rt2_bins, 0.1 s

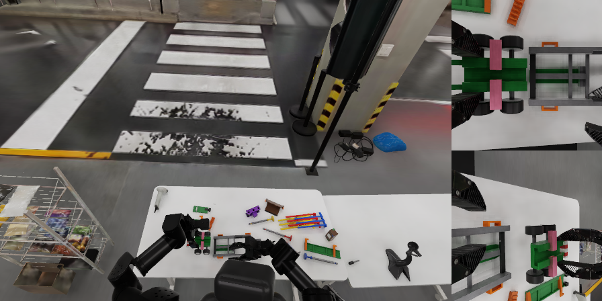R 367 -7 89, 9 80 -60, 100 -9 3, 45. L 434 188 108, -1 -27 -96, -100 2 0, 48. Camera -95 78 1398, 69 -4 -72, -2 -100 3

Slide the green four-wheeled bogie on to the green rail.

0 129 130 126 127 129 130 144 128 128 128 128 128 128 247
